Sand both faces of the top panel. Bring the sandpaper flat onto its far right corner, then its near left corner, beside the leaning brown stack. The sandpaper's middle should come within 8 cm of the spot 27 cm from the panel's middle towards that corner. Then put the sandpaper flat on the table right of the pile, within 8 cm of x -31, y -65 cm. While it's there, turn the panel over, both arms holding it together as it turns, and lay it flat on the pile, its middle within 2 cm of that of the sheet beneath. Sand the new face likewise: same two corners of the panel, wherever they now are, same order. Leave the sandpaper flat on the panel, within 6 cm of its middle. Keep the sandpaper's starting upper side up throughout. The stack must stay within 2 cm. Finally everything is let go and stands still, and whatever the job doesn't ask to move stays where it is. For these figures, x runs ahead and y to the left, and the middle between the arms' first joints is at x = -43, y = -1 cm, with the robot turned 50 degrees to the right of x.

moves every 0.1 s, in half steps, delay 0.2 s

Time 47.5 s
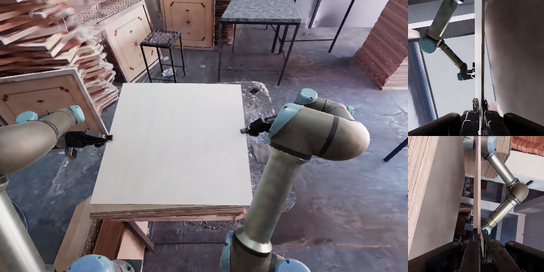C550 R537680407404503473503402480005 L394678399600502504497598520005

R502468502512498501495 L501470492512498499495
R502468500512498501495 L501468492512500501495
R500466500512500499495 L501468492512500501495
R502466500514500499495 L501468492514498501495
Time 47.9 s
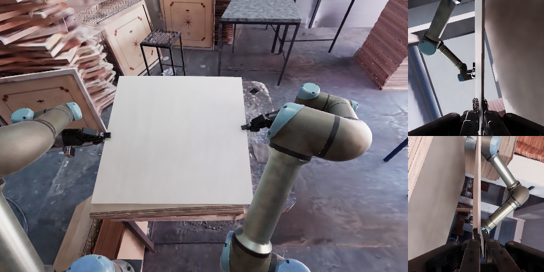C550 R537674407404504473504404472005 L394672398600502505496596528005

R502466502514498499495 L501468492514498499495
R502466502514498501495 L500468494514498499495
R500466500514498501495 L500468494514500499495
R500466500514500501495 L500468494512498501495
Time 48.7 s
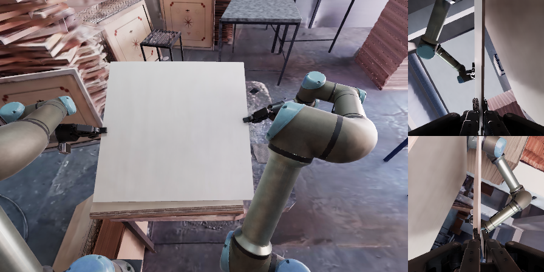C550 R538663408404508473505410456005 L395661395600502507495590543005

R502466500514500501495 L501466492514498499495
R502466502514498501495 L502468494514498499495
R502472502512498499495 L500472496510500499495
R502472502512498499495 L500472494512498501495
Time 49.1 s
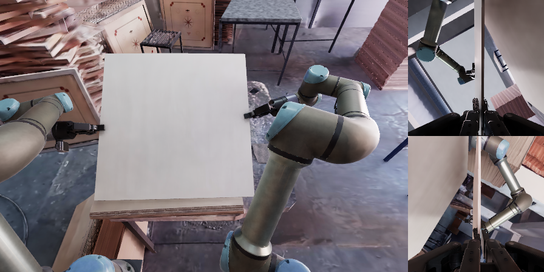C550 R538658408404509472506414450005 L395656394600502508494586550005

R502470500514500501495 L502470494514498501495
R504466502516500501495 L503466492516498501495
R504466502516498501495 L502468494516498501495
R502466502516498501495 L503466492516498501495
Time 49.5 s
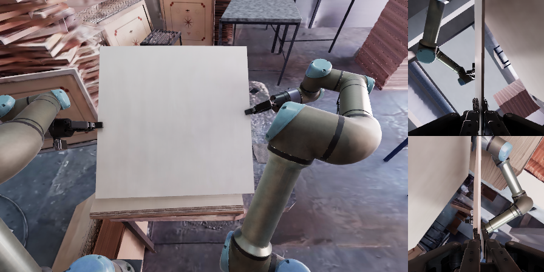C550 R538652408405511473507419442005 L396651393600502509493581558005

R502466500516498501495 L503466492516498501495
R502478500510500501495 L500478494510500501495
R502476502510500501495 L500478496510500501495
R502474502512500501495 L500474496512498501495
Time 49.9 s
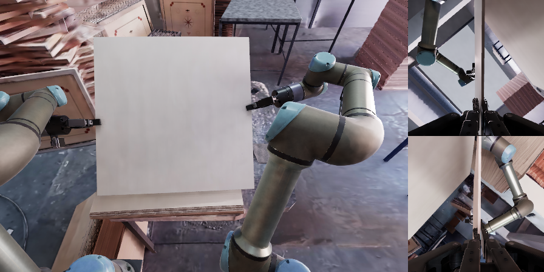C550 R538646408405513473508425435005 L396645392599502510492575565005

R504466502516498501495 L502466494516498501495
R504466502518498501495 L503466492518498501495
R504466502518498503495 L503466492518498501495
R502474502514498501495 L502470494514498501495
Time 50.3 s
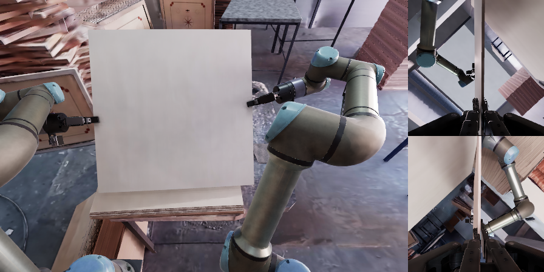C550 R539641409405515473510430429005 L397641391599502511491570571005

R502472502514498501495 L502470496514498501495
R502472502516498501495 L502470494516498501495
R502466502520498503495 L503466492520498503495
R502466502520500503495 L503466492520498503495
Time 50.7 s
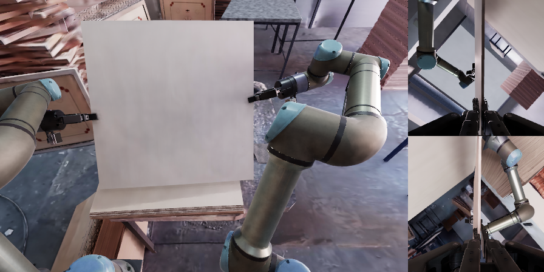C550 R539636409405516473511438423005 L398635390599502512489562577005

R502468502518500503495 L502468494518498503495
R502468502518500501495 L502468494520498501495
R502470502520498503495 L502466494520498501495
R504468502524498504495 L502466494524498504495
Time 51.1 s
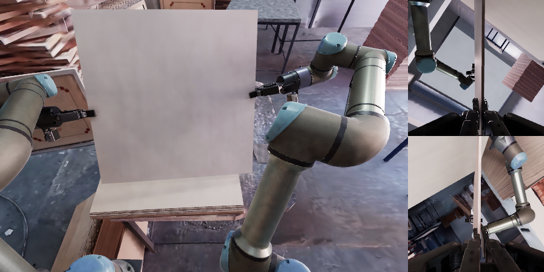C550 R540630410405517475513447416005 L398630389599503514487553584005

R504468502524498504495 L503466492522498504495
R504470504526498504495 L503466492526498504495
R502470504528498504495 L503466492528498504495
R502470504530498506495 L502466494530498506495
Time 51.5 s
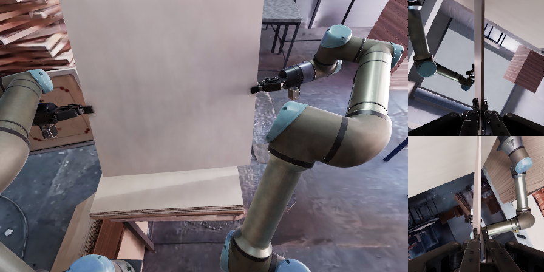C550 R540625410405519476515461409005 L399624387599503515485540591005

R502482502518500503495 L500478496520500503495
R502482502524500504495 L500478496524500504495
R502480504532500506495 L500474494532498506495
R502482504530500506495 L500478494528498506495
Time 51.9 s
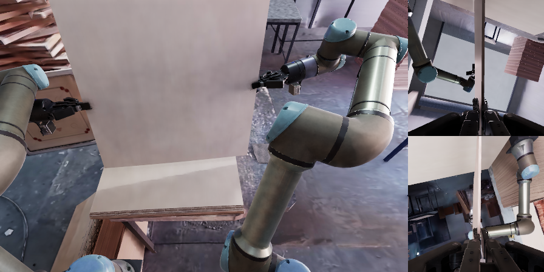C550 R540621411404519478517474405005 L399619386599503516484525595005

R500488502530500506495 L500482496530498506495
R500494502534500506495 L500488496534500506495
R500500502545500509495 L498488496545500509495
R498506502543500511495 L496492496545500509495
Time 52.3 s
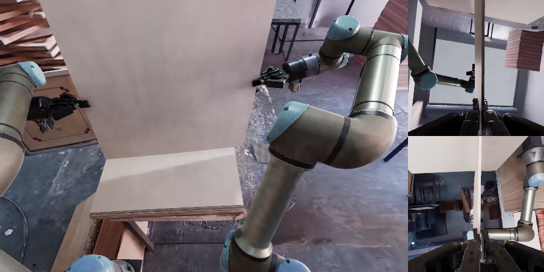C550 R540618411404519482518497402005 L400616386598504518482504598005

R496518502543502511495 L496504500545500509495
R496524502543502511495 L494510500543502509495
R496530500539502509495 L494518502537502509495
R496528500533502508495 L494518502531502508495
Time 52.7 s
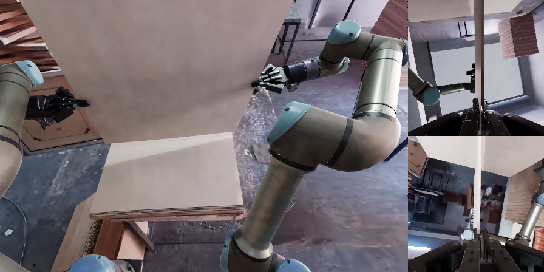C550 R540621412402517487517525405005 L399616386598505519483474595005

R496530500530502506495 L494522504529502508495
R498518500520502505495 L496512502520502503495
R498520500516502503495 L496514500516502503495
R496522500516502505495 L496518502516502503495
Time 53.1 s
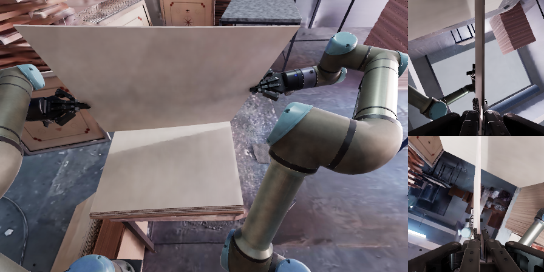C550 R539627411401514491514544411005 L398619386598507518487456589005

R496532500522502506495 L494524504522502506495
R496530500524502506495 L494522504522502504495
R498520498516502503495 L496516502514500503495
R496518498514502503495 L496516502512502503495
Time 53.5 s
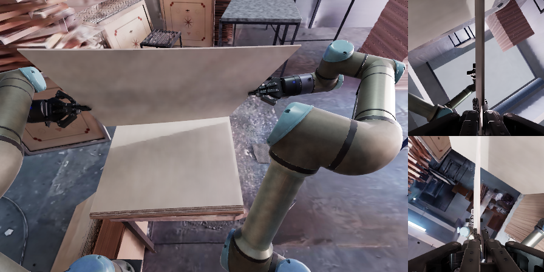C550 R538631411401512493512552416005 L398622386598507518489447584005

R496522498514502503495 L494520502514502503495
R494530500518504503495 L494524504518504503495
R496530500518504503495 L494526506518502503495
R496530500518504503495 L494526506516502503495
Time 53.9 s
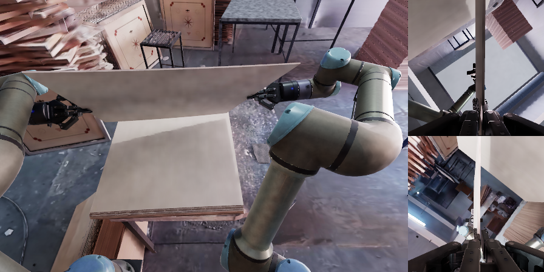C550 R537636411401510496509562422005 L397626387598508517491438578005

R496530500516502505495 L494526504516502503495
R496532498516502505495 L494526504516502503495
R496532498514502503495 L494528504516502503495
R496534500516502503495 L494528504514504503495
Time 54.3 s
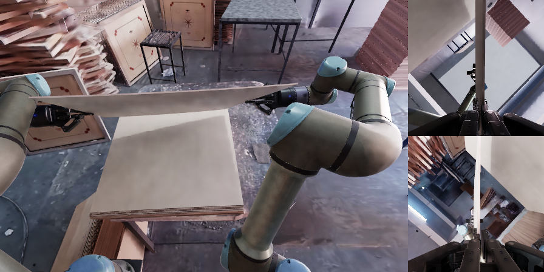C550 R537641411400508499506570429005 L396631388598509517494430571005

R496532500516502503495 L494528504514504503495
R496530500514502503495 L494524504514502501495
R496532500512504503495 L494524506514502501495
R496532500512504503495 L494526506512502501495
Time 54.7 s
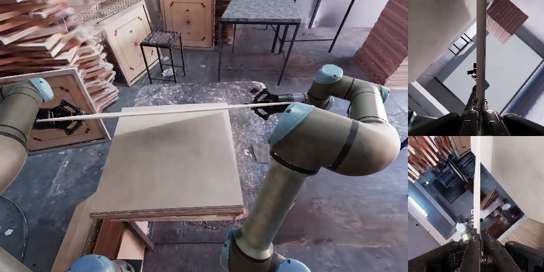C550 R536646411400506500504576435005 L395635389598509516497424565005

R496534500514504503495 L494530504512504503495
R496532498514502503495 L496528504514502503495
R496534500514502503495 L494528504514502503495
R496534500514502503495 L494528506514502501495
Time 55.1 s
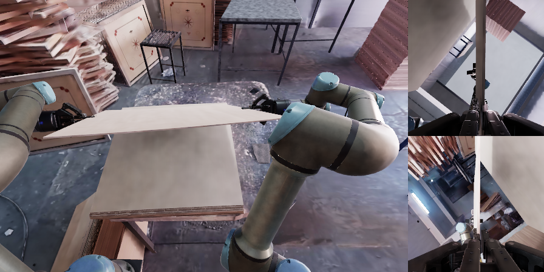C550 R535652410400504503502581441005 L394639390598509515499419559005

R496528500510502503495 L494524504510502501495
R496526498510502503495 L496524504510502501495
R496528498510502503495 L496524504510502501495
R496534500512504503495 L494530506512504501495
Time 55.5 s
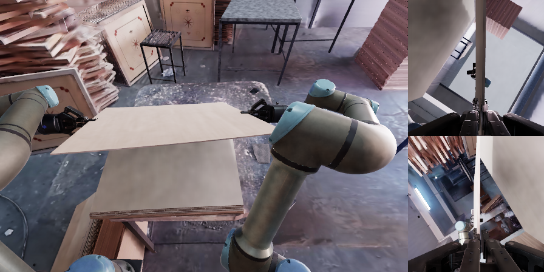C550 R534657410400502504500585448005 L393644390598510514501415552005

R496534500512504503495 L494530504512504501495
R496534500514504503495 L494530504514504503495
R496532498514502503495 L494530504514502503495
R496534498512502501495 L494530506512502501495
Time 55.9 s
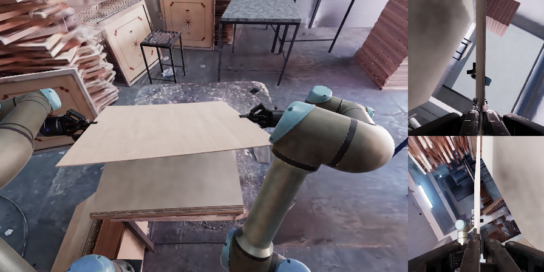C550 R534664410400500507497590456005 L392650391599510513503410544005

R496534500512502501495 L494530506512504501495
R494534500512504501495 L494530506512504501495
R496532500512504503495 L494530506512504501495
R496532498512504503495 L496530506512502501495
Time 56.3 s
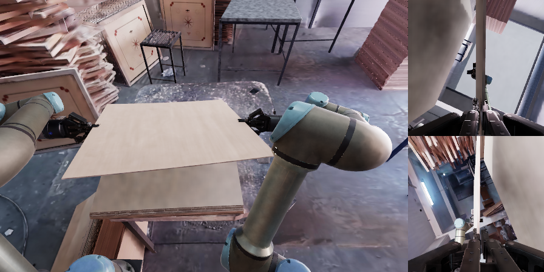C550 R533670410400498508495593463005 L391655392599511512505407537005

R496534498512502503495 L496532506512502501495
R496534500512502501495 L494532506512502501495
R494534500512502501495 L494532506512504501495
R496524500508502501495 L496522504508504501495
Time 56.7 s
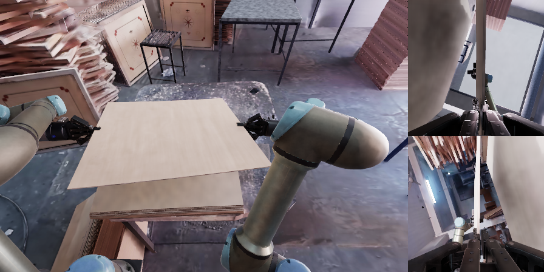C550 R532675409401496509493595470005 L391661394599511511507405529005

R496524498510504503495 L494522506510504501495
R496526498512504501495 L494524506512504501495
R494532498516504501495 L493532508516504501495
R494532500514504501495 L493530508516504501495
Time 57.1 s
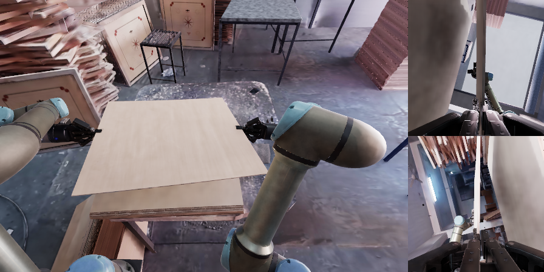C550 R531680409401494511492597477005 L389665395599511510508403523005

R494532498516504503495 L491530509516504499495
R494528498514504503495 L491526509514504499495
R494520498512504501495 L491526511512504499495
R492516497508504499495 L491526513510504499495
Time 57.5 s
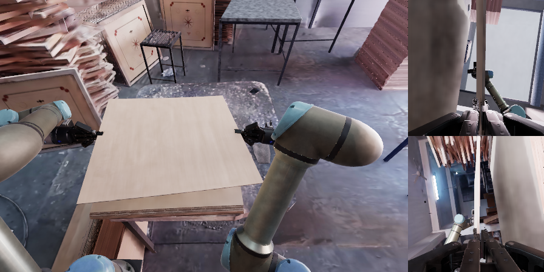C550 R530685409401492512491599486005 L389670396599511508509401514005

R492514497508504497495 L489528515510504499495
R492514497510504497495 L489526515510504497495
R492512497510506497495 L489526515510506497495
R490512497510506499495 L489526515508506497495
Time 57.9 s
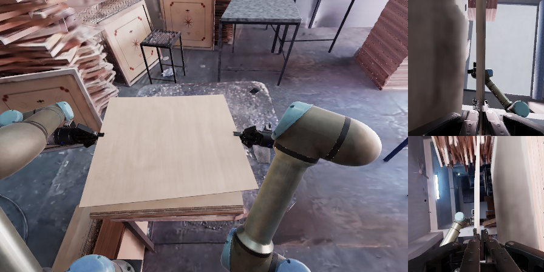C550 R529689408401493515491599493005 L387675399599509506509401506005

R492510497508504499495 L491524513508506499495
R494508500506504498495 L493524514504504496495
R496510498502504496495 L493526514502504496495
R496508498500504496495 L493528514500504494495
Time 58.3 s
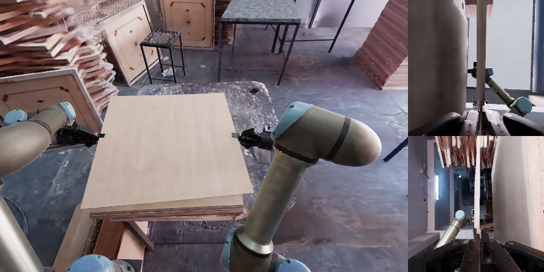C550 R527690408402493517492600499005 L385680402600508504508400501005

R496506498500504494495 L495528514500504496495
R496506500 L495528516500504494495
R496506500500504496495 L493528516
R496506498500504496495 L493528516500504494495
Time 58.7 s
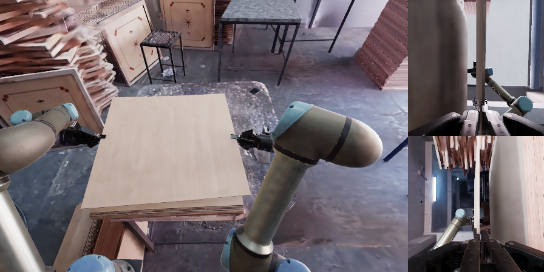C550 R527692407402496519495600499005 L384685404600505501505400501005

R494504498500504496495 L493526514
L497518508
R500502500500502498495 L498516506500502496495
R498502500500502496495 L499516508
